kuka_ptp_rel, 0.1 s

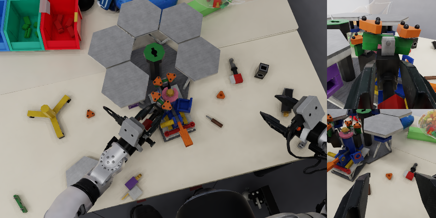R joints 0 -56 -50 -31 50 67 45, 264 -227 206, 78 51 -37, 55 -84 0, 52. L joints -58 61 -82 -2 -69 -32 -4, 336 31 132, 63 -78 0, -78 -63 0, 26. Camera 83 70 929, 30 -7 -95, -22 -98 0

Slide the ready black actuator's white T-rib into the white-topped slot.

R: GRIP(50.9)
L: PTP_REL {A1 0.19, A2 -0.19, A3 -0.09, A4 0.20, A5 0.23, A6 -0.30, A7 0.08}
L: GRIP(0.0)
